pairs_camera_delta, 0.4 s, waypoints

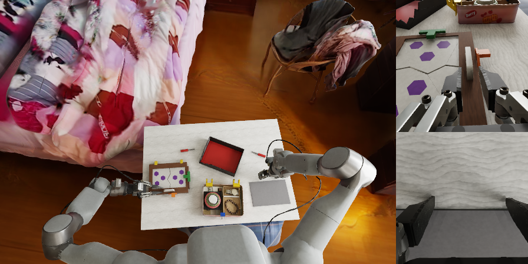R 375 250 1383, 1 44 90, 100 -8 3, 81. L -191 299 1319, 91 13 40, 7 89 -44, 19. Camera 1391, -1 -44 -90

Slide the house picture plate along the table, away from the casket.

R: position x=-2 y=+11 z=-6 rotation rx=+0.2 ry=-0.4 rz=+0.1 grip=-1 | L: position x=+0 y=+0 z=+0 grip=+1
